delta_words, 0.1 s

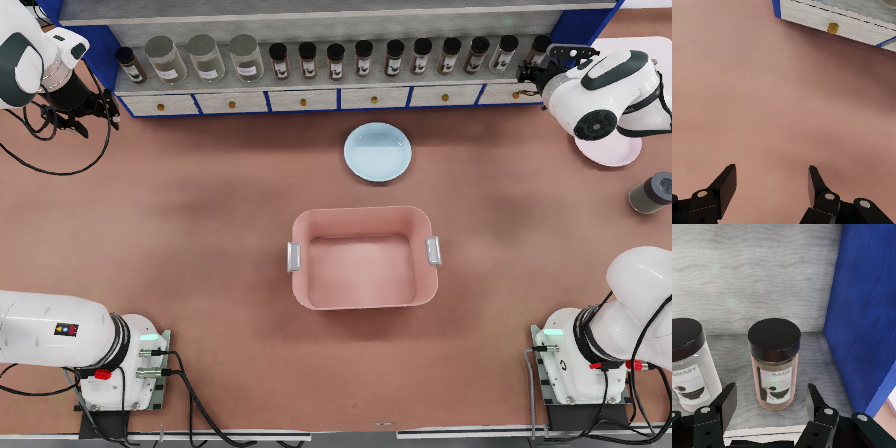R 505 868 752, 4 51 86, 100 -1 -4, 63. L -523 795 521, 0 100 0, 95 0 30, 63. Camera 1045, -1 94 35, 100 1 0

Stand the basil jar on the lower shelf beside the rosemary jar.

R right 1 up 14 near 36 cw 1 open 1 L right 0 tipaway 0
